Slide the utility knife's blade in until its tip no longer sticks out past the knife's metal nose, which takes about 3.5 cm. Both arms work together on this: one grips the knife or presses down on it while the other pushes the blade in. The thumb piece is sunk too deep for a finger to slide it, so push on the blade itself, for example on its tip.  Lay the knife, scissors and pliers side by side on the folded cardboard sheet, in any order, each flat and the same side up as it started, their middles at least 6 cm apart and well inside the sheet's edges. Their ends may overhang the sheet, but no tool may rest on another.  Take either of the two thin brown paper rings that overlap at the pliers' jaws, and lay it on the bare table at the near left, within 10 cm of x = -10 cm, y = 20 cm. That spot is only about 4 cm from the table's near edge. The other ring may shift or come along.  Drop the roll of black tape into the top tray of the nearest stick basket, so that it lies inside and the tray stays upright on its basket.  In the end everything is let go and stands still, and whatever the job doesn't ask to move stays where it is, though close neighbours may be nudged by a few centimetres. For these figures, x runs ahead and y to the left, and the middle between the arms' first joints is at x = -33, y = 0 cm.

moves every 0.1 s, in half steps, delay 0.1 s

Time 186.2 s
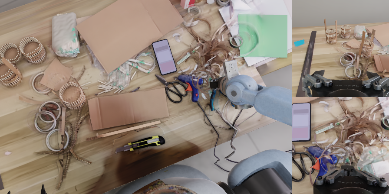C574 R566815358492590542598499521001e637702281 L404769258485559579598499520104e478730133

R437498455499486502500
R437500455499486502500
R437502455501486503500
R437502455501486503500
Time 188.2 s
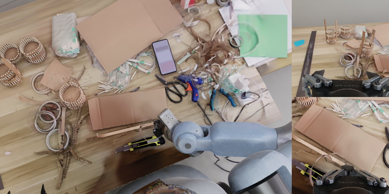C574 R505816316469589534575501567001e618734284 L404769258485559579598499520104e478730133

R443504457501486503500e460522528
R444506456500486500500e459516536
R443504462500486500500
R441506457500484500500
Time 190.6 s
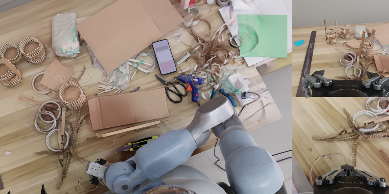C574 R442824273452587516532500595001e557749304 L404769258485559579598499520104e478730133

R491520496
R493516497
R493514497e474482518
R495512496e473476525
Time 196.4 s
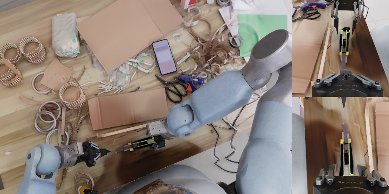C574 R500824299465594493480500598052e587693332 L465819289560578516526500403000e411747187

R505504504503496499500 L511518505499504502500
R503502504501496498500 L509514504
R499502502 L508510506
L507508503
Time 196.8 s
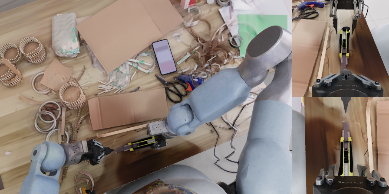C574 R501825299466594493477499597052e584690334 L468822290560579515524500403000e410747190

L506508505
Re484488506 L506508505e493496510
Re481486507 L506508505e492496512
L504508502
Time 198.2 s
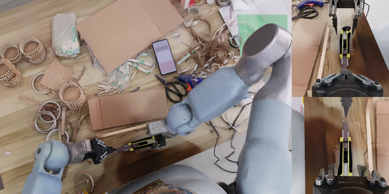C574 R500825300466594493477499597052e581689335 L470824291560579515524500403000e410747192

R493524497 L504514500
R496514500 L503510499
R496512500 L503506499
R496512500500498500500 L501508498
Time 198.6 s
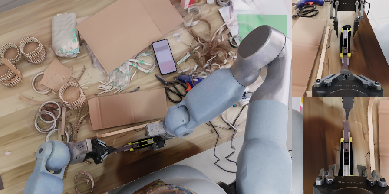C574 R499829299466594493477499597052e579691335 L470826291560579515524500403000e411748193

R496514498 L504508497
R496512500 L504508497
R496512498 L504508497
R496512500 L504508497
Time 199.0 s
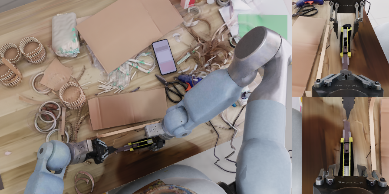C574 R498831299466594492476499597052e577693335 L471827291560579515524500403000e411748193

R496510498 L504506497
R498506499 L502504496
Re492496503 L501502498
Re492496503
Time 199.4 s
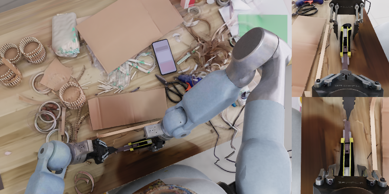C574 R498832298466594492476499597052e576694335 L471828291560579515524500403000e411749193

hold
hold
hold
hold
R500500500500500500460
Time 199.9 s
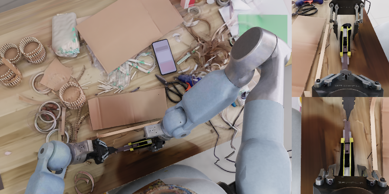C574 R498832298466594492476499597052e575693336 L471828291560579515524500403000e411749193

R500498500500500500460
R500498500500500500460
R500498500500500500465
R498500499500500500465
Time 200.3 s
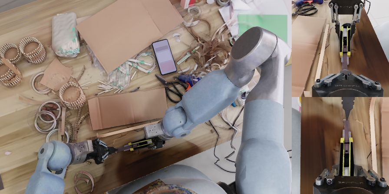C574 R498832299467594492476499597036e575693336 L471828291560579515524500403000e411749193

R498500499500500500465
L502504501
L502508501500502500500
L502508501
L499508502
L499508502
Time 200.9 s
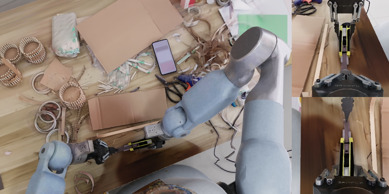C574 R498832299467594492476499597036e575693336 L471830291560579514523500403000e412749194

L499506502
L499506502
L499508502
L497508501
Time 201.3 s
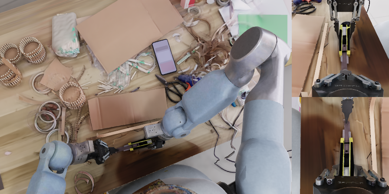C574 R498832299467594493476499597036e575693336 L472831291560579514523500403000e412749194

L500500500
hold
hold
hold
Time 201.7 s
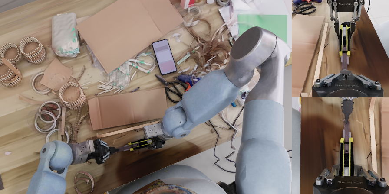C574 R498832299467594493476499597036e575693336 L472831291560579514523500403000e412750194

L500510500
L500518500
L508516502
L515516501
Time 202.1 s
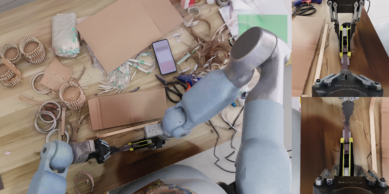C574 R498832299467594493476499597036e575693336 L473831292561578515523501403000e413750194

L523516502
L528514502
L526514501
L522516500
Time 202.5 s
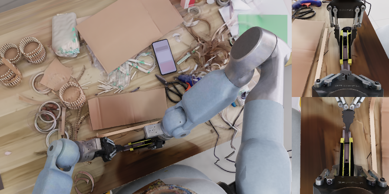C574 R498832299467594493476499597036e575693336 L479831294561578515523501403000e415752196

L510504498
L498492495
L473470487
L455450488
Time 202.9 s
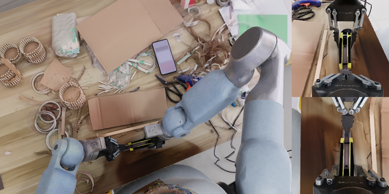C574 R498832299466594493476499597036e575693336 L480830293560579514523500403000e415752196

L464462496
L488484503
L502496501
hold
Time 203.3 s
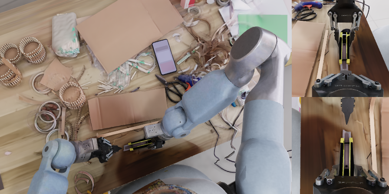C574 R498832299466594493476499597036e575693336 L475825292560579514523500403000e412749194

hold
R501498498 L494492499
R501496498 L487488498
R500482500500508500490 L471478495503498499500
R500470504500516500490 L464470492
R489462508499524502490 L456470486501490498500
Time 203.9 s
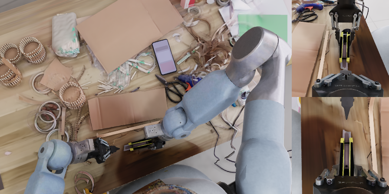C574 R498830298467594494479499598036e576693335 L472822291560578515524500403000e410747192

R481462511501530503490 L457470484502484496500
R470474517501534503490 L455474479503478499500
R464486516499534502490 L457476478503476499500
R458492524499536502490 L461474475504476497500
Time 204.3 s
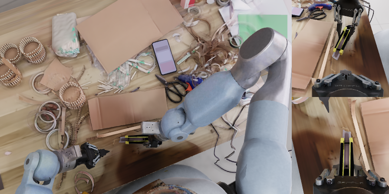C574 R494825302465594502502499600036e580694334 L463816288559577524536501407000e407742182

R454494527501536503490 L458476476504476497500
R456498528501536503490 L458476476504476497500
R457498526501536503490 L460476477504476497500
R458498529501538503490 L459478474504476497500
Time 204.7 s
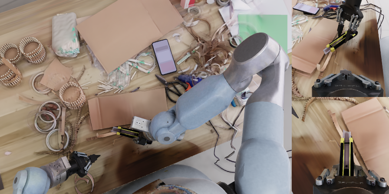C574 R486824307466593511528499596036e577701334 L455811284556575536551503414000e406735169

R456496528501538503490 L459478474502476496500
R457496530502536501490 L459478474502476496500
R455496530502536501490 L458476476504476497500
R455496530501538503490e473546487 L459476474504476497500
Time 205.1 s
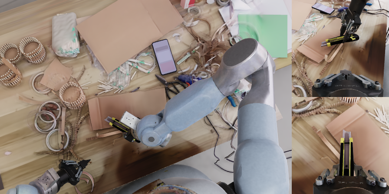C574 R478823312469593521553499585036e571708333 L447806279551572547566503425000e407727157

R458498529501538503490e475548484 L459478474504476497500
R459500530501538503490 L459478474504476497500
R457498530501538503490 L459478474502476496500
R457498530501538503490 L459476474502476496500
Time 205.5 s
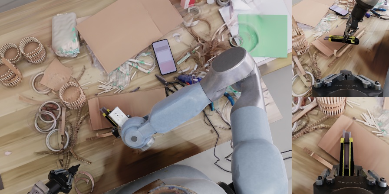C574 R469823317475592529573499568036e563716330 L438802275543570557578502438000e409718147

R457498530502536501490 L458476476503476499500
R459498530500536500490 L458476476504476497500
R460498532499538502490 L460476477504476497500
R468508536501538503490 L457476478504474497500
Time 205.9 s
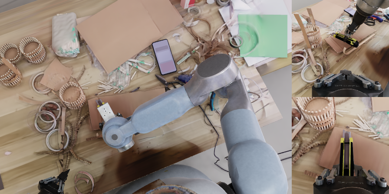C574 R461822322482592535589500546036e553722327 L430797270534568565587502452000e416713138

R473518534502538501490 L458476476502474496500
R487528527503532499490 L460478477502476496500
R492528521503522499490 L465480481503480499500
R500526518501516498490 L471484486503484499500
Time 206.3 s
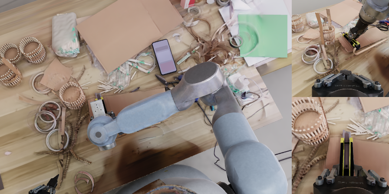C574 R456826327490592539597500525036e545727324 L422793266525566571594500467000e426711131

R500516513500510500490 L478486490503486499500
R500510509 L482490491501488498500
R500508504 L486492491501492498500
R498506504e490488506 L487492494502494501500
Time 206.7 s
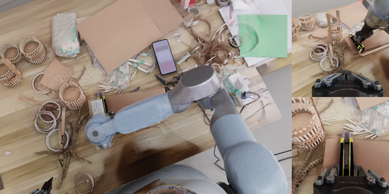C574 R456829329492592540598500519036e543729322 L418790264519565574597500476000e432711128

R499504502e490486506 L489492495503494499500
R498500508 L492494498
R499500506 L490494498500496500500
R500498504 L489494495500494500500
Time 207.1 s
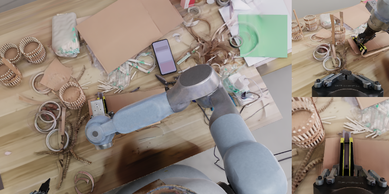C574 R456830329492592539598500519036e542728323 L416789263517564575598499479000e434711127

R500498504 L491494496
R500498504 L495498497
Re493490506
Re493490506
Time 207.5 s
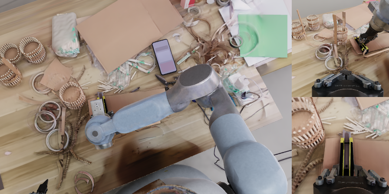C574 R456830329492592539598500519036e542727323 L415788262515564575598500481000e436710126

hold
hold
hold
R499500497500502500514 L500500500500498500540
R501500498500502500509 L500500500500498500540
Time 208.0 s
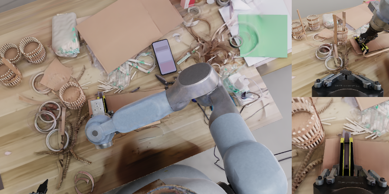C574 R456830330492591540598500519036e542726324 L415788262515564575598500481004e436710126

R504484497500500500508 L500500500500500500540
R506468496 L500500500500500500540
R516456499500496500500 L500500500500500500540
R525454499500494500500 L500500500500500500540
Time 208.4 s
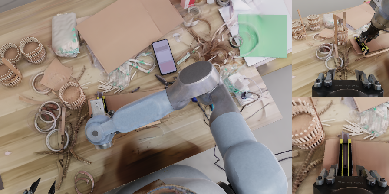C574 R457826329492591540598500519044e543724325 L415788262515564575598499482059e436711126

R546470506500490500500 L500500500500500500536
R556488509499484502500e562462527 L500500500500500500523
R571500514500482500500e573462523 L500500500500500500511
R568498515501482498500
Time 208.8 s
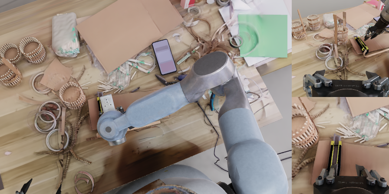C574 R466821331488591539596501527044e553719329 L415788262515564575598499482102e436711126

R567498512500482500500
R567498514502482501500
R571500514500482500500
R568500510500482500500
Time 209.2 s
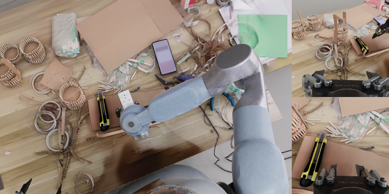C574 R479821335483591538592500539044e569712331 L415788262515564575598499482103e436711126

R568498515500482500500e586480487
R567500512500482500500e586482483
R570502511500484500500
R571502509500484500500
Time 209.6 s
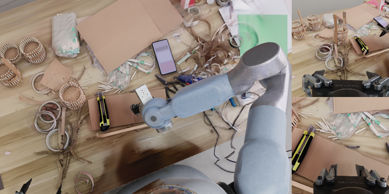C574 R493821339478591536586500551044e585707329 L415788262515564575598499482103e436711126

R569500513500484500500
R568500515500484500500
R568500515500484500500e573474468
R570500515501484498500e571476463
